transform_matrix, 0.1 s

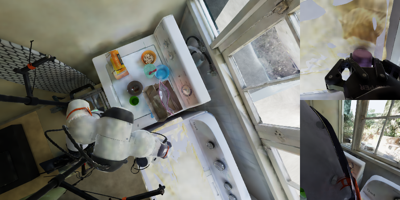R 285 -331 23, 22 -6 -97, 29 96 0, 57. Camera 358 -79 1171, 3 7 -100, 92 -40 0
matrix: -0.932 0.291 0.218 0.285 0.284 0.957 -0.063 -0.331 -0.227 0.003 -0.974 0.023; gripper: 0.057

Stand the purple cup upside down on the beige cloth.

matrix: -0.965 0.162 0.205 0.299 0.170 0.985 0.025 -0.308 -0.198 0.059 -0.978 0.064; gripper: 0.017
